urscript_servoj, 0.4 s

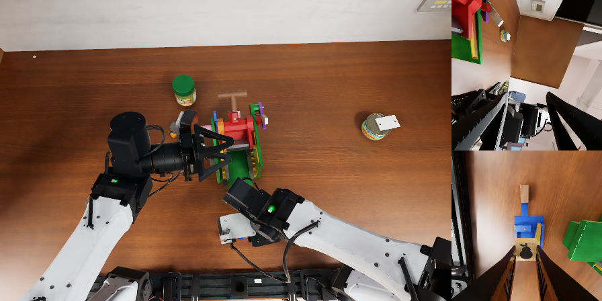R joints 54 86 48 -48 -4 -47, 142 -37 53, 0 11 -99, 98 19 2, 29. L joints -13 72 42 10 68 -83, 267 28 267, 14 -98 -12, 23 -9 97, 56. Camera 67 31 785, 36 0 -93, -2 -100 -1
servoj([0.9403, 1.4932, 0.8440, -0.8300, -0.0644, -0.8262]) # right
rq_move(179) # right
servoj([-0.2276, 1.2555, 0.7278, 0.1748, 1.1843, -1.4519]) # left
rq_move(108) # left

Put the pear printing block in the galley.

servoj([0.9268, 1.4899, 0.8025, -0.7734, -0.1019, -0.8559]) # right
rq_move(255) # right
